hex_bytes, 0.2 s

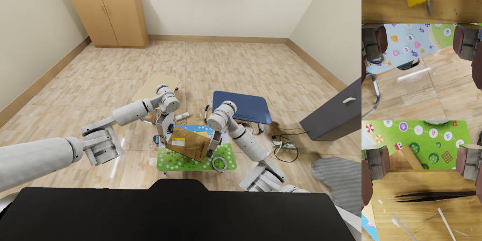R 224 836 360, 2 100 0, -42 1 -91, 101. L -86 826 448, -1 100 -1, -40 -1 -92, 101. Base. Camera 962, 1 80 59, 100 -2 0

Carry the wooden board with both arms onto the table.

7CD8927F87FD80188A0007B67E37FF80C7F488A01A800800800
